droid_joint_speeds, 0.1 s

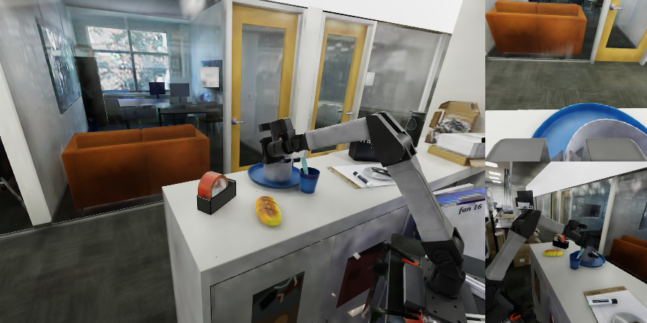R joints -13 126 103 -2 20 5, 590 -189 77, 75 -51 -42, -54 -84 6, 6. Camera 197 624 434, 49 -79 -37, -85 -53 2

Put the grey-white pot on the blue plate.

[0.01, 0.00, 0.00, 0.01, 0.01, 0.01, 1.00]
